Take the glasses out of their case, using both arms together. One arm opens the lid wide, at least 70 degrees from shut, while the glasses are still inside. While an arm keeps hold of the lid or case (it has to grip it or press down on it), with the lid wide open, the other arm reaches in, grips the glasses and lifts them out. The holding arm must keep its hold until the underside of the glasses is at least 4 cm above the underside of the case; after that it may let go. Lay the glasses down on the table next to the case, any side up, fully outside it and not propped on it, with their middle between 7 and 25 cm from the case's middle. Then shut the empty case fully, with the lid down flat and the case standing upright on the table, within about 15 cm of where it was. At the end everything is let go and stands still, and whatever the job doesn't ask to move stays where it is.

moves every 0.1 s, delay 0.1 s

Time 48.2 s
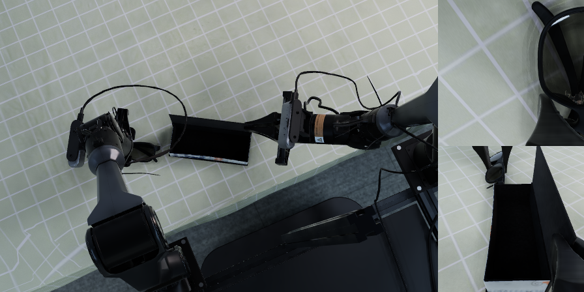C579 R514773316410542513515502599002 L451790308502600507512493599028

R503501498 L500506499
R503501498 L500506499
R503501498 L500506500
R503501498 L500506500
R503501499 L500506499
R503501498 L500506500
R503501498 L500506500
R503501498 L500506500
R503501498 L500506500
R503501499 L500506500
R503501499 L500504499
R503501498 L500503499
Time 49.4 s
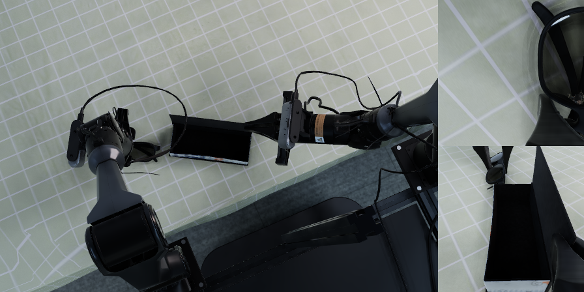C579 R514773316410542513515502599002 L451791308502600507512493599028

R503501498 L500503499
R503501498 L500503499
R503501498 L500503499
R503501498 L500503498
R503501499 L500503498
R503501499 L500503498
R502501499 L500503498
R502501499 L500503498
R502501498 L500503499
R502501498 L500502499
R499501486500500500540 L500502498499500500520
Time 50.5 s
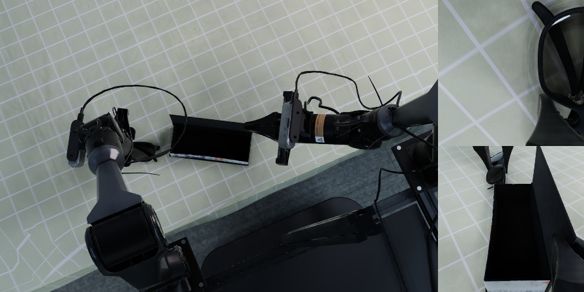C579 R514773316410542513515502599002 L451791308502600508512492599028

R495502473500500499540 L500502498499500500520
R495501472500500499540 L501502498499500500511
R495501478500501500530 L501502495
R496505482500501499516 L501502494
R497509483500501499505 L501502493
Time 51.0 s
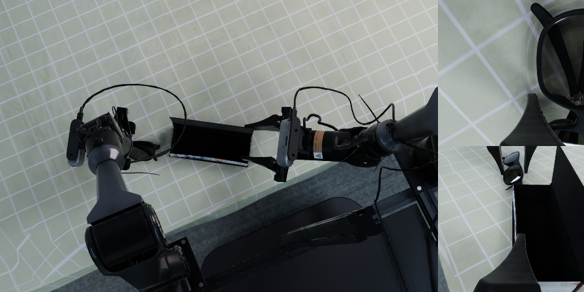C579 R513773306410542513515501599061 L450791309501600509512491599046

R497512484 L501495493
R496514485 L501489492
R496515488 L500478491
R497516491 L500468493
R498513494 L500461494
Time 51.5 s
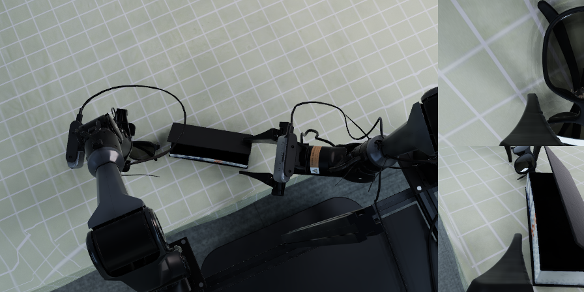C579 R512779301411543513515499599061 L451787307502600507511492599046

R498510496 L501459493
R498505497 L503460489
R498502498 L505462486
R498493498 L505466485
R498485498 L505469486
